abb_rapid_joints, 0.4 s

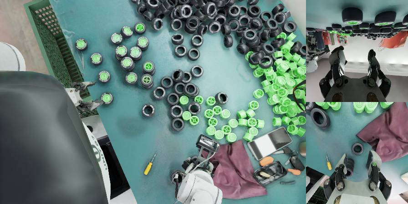R joints -65 -49 45 -111 -52 9 73, 355 -144 76, 26 21 -94, 64 -77 1, 61. L joints 155 -96 -93 -113 -83 9 -30, 137 237 102, 92 -8 -38, 9 100 0, 67. Camera 227 -46 1029, 8 18 -98, 91 -43 0
T_ROB_R: MoveAbsJ [-65.5,-48.7,44.5,-110.9,-51.9,8.7,73.4], vmax, fine, tool0;
T_ROB_R: g_MoveTo 61.4;
T_ROB_L: MoveAbsJ [154.8,-95.5,-93.1,-112.5,-82.9,9.1,-30.2], vmax, fine, tool0;
T_ROB_L: g_MoveTo 67.1;

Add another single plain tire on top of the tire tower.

T_ROB_R: MoveAbsJ [-65.0,-49.2,42.7,-108.3,-51.9,8.3,70.6], vmax, fine, tool0;
T_ROB_R: g_MoveTo 62.2;
T_ROB_L: g_MoveTo 67.3;
